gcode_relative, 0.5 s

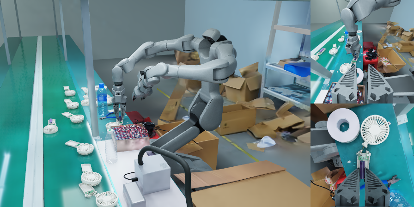R 543 -231 17, 0 3 -100, 96 -28 -1, 17. L 480 -10 226, 0 -78 -63, -100 0 0, 44. Camera 966 1620 815, -32 -88 -34, -94 35 0

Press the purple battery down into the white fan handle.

T1 G91 G1 X0.4 Y0.7 Z0.2 A-0.3 B0.4 C0.2 S32.4
T2 G91 G1 X0.0 Y0.0 Z0.0 A0.0 B0.0 C0.0 S44.7
